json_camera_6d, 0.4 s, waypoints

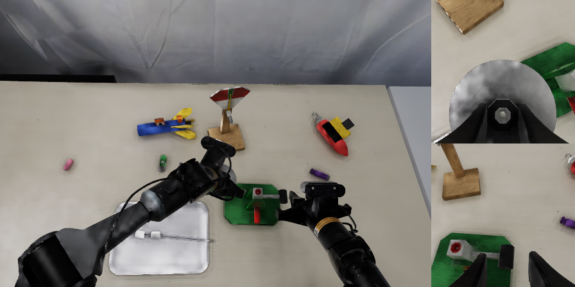R 200 124 777, -16 -35 92, 99 -3 16, 33. L 5 89 822, 21 10 97, 90 38 -24, 24. Camera 926, 4 -48 -88
{"right": {"position": [0.200, 0.124, 0.777], "rotation": [0.026, -0.937, -0.347, 0.987, -0.031, 0.160], "gripper": 0.033}, "left": {"position": [0.005, 0.089, 0.822], "rotation": [0.391, -0.920, 0.012, 0.896, 0.378, -0.235], "gripper": 0.024}}

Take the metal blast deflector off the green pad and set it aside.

{"right": {"position": [0.114, 0.194, 0.859], "rotation": [0.066, -0.989, 0.136, 0.997, 0.069, 0.018], "gripper": 0.032}, "left": {"position": [-0.164, 0.085, 0.866], "rotation": [-0.049, -0.997, 0.061, 0.998, -0.048, 0.028], "gripper": 0.000}}
